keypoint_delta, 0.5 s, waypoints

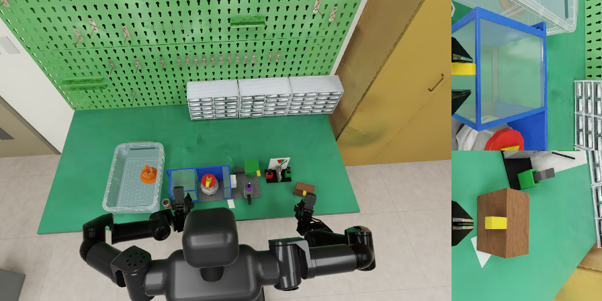R 408 1351 511, 23 61 76, 96 0 -28, 0. L -230 1271 515, -7 61 79, 100 1 8, 30. Camera 1425, -1 85 53, 100 1 0

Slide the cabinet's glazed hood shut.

R500501499500499500500499500 L589500507500501498508501501
